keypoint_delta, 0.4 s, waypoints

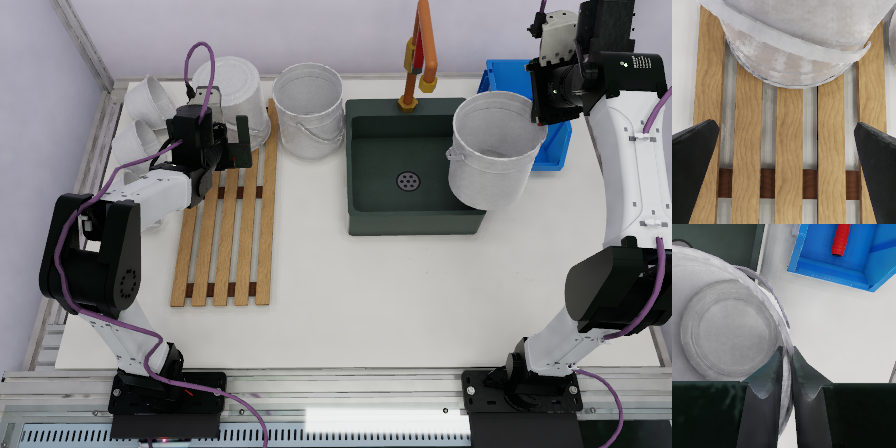R 322 654 565, -9 76 64, 97 -7 23, 4. L -244 838 641, -1 51 86, 100 0 1, 87. Camera 943, -1 88 48, 100 1 0

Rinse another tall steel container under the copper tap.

R460519545484501493475503495 L500500500
